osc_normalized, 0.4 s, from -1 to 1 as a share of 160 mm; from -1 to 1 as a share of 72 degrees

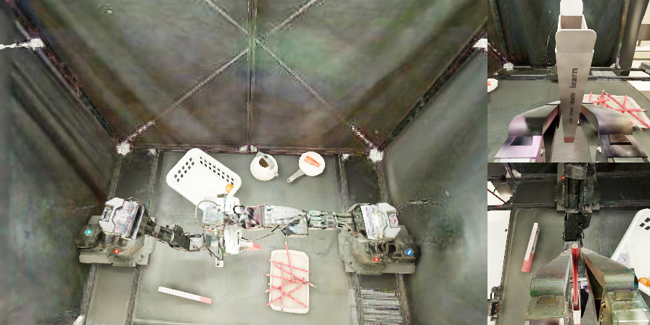R -32 111 385, -2 74 -67, 100 4 1, 5. L -22 4 142, 4 -100 -5, -100 -4 0, 16. Camera -224 2 1234, 44 1 -90, 3 -100 0

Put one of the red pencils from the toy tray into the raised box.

[0.005, -0.055, -0.091, -0.006, -0.003, 0.009, 1.00, 0.000, 0.000, 0.000, 0.000, 0.000, 0.000, 0.99]
